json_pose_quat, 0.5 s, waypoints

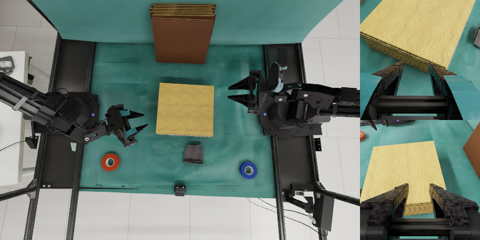R 48 -186 194, 10 93 -35, 99 -13 -7, 30. L -49 144 135, 34 -79 -51, -92 -39 -2, 37. Camera -162 16 794, 17 -2 -98, 0 -100 2
{"right": {"position": [0.048, -0.186, 0.194], "rotation": [0.397, -0.630, -0.526, -0.411], "gripper": 0.030}, "left": {"position": [-0.049, 0.144, 0.135], "rotation": [0.268, 0.721, -0.483, 0.419], "gripper": 0.037}}

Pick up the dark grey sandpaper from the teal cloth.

{"right": {"position": [-0.151, -0.142, 0.136], "rotation": [0.303, -0.633, -0.681, -0.211]}, "left": {"position": [-0.049, 0.144, 0.134], "gripper": 0.038}}
